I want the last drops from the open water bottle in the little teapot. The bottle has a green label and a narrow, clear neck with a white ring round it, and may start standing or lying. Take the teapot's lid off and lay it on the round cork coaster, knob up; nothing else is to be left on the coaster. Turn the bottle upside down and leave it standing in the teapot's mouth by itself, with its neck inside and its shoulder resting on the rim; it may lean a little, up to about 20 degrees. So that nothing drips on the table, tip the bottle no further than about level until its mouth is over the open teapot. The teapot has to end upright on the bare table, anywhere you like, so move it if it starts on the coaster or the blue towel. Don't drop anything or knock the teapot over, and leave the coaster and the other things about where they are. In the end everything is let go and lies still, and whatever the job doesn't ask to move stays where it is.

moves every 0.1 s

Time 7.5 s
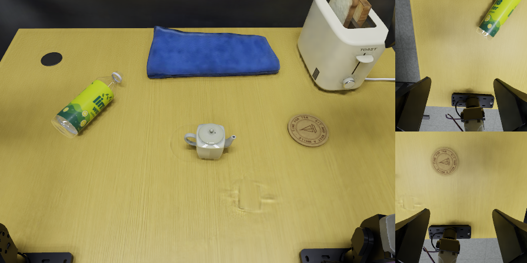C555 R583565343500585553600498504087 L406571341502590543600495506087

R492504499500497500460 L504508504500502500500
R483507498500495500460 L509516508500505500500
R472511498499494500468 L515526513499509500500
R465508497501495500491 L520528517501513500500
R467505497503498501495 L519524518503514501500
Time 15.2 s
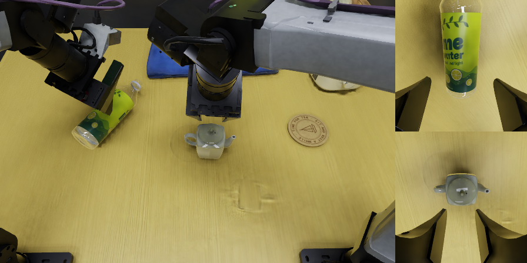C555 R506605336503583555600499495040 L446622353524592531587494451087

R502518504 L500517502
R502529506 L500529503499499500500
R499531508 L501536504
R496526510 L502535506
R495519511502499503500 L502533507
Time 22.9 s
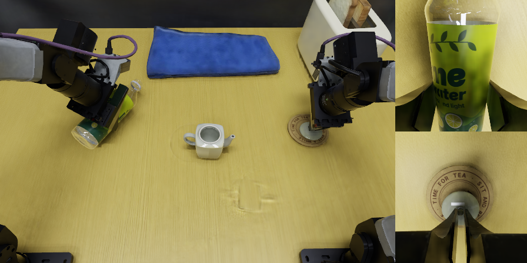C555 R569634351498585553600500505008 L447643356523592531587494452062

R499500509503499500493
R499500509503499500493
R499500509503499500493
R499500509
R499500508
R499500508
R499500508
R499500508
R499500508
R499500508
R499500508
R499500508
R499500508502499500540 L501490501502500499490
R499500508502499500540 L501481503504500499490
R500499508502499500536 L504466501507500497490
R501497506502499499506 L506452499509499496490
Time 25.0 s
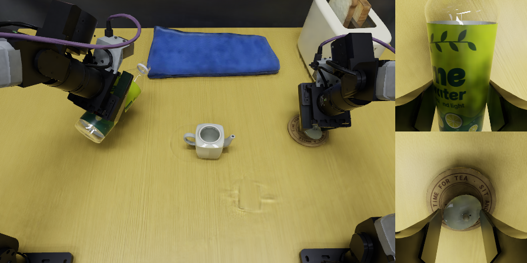C555 R569635352497585552600500506052 L457626351529586542587495450062

R499466500505499501500 L517479478504494498490
R498459497506498502500 L518482476503494499490
R497453494507497503500 L523482471502495499490
R496459496506497503500 L518482477502496498490
R494467493507495506500 L516483478502495498490
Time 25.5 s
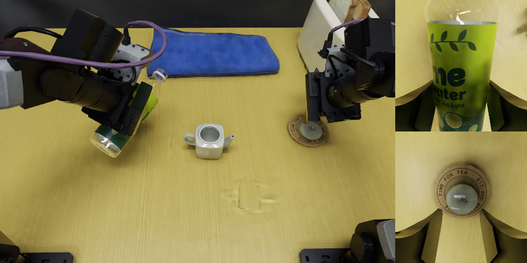C555 R569625351495582557600501507052 L467623341530586542587494450062

R492473490508494508500 L517484476502494499490
R491473488510492510500 L522483471503495499490
R491480488508493509500 L517483477503496499490
R489483488509491509500 L515483480503495498490
R488484487510491509500 L517483479503494498490
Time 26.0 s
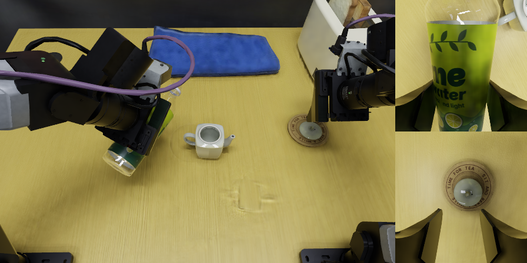C555 R568619348485577562599509512052 L475622330529586541586494450062

R487481487513490509500 L523481475504495498490
R488479494513491508500 L520480481504495497490
R487478496515490508500 L521479485504494497490
R487478497516490508500 L523479485504493497490
R487476494518489508500 L529481480504493497490
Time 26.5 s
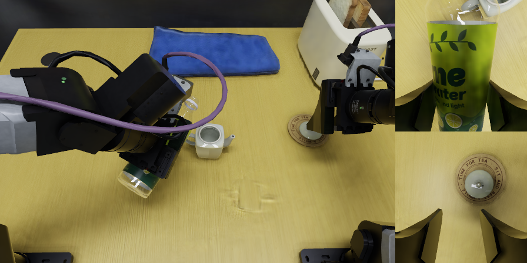C555 R566617340473569567596517521052 L486620318530586542586495450062

R488476498517491506500 L523485484503494498490
R486475497519489506500 L521489485499491497490
R485474494521487507500 L523489484496489497490
R487475494520488506500 L522489486496489496490
R484472492523486506500 L518490488490489495490
